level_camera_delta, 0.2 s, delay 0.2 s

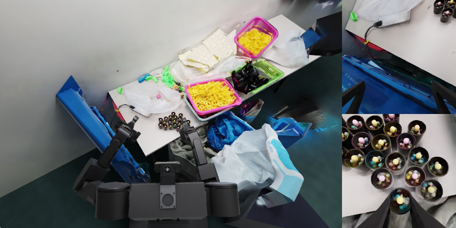R 97 1266 626, -23 78 58, 93 0 37, 27. L -243 1110 561, -2 81 58, 80 36 -48, 99. Camera 1301, 1 86 52, 100 -1 0

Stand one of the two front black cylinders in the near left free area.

R465460497503492500494 L501498500
